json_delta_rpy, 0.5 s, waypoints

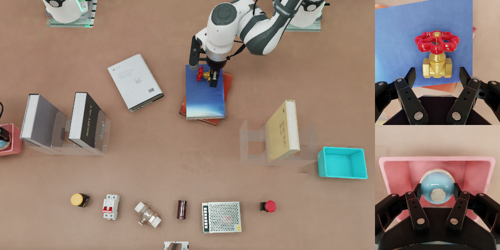R 616 -680 45, -2 0 -100, 17 -99 0, 62. L 348 130 79, 0 0 -100, -99 10 0, 78. Camera 868 37 1045, -31 -1 -95, -2 100 0

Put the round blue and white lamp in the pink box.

{"right": {"position": {"x": 2.9, "y": 1.9, "z": -10.3}, "rotation": {"roll": 0.1, "pitch": -0.9, "yaw": 0.1}, "grip": 0.26}, "left": {"position": {"x": 0.1, "y": -2.0, "z": -6.0}, "rotation": {"roll": 0.1, "pitch": -0.1, "yaw": 1.1}}}
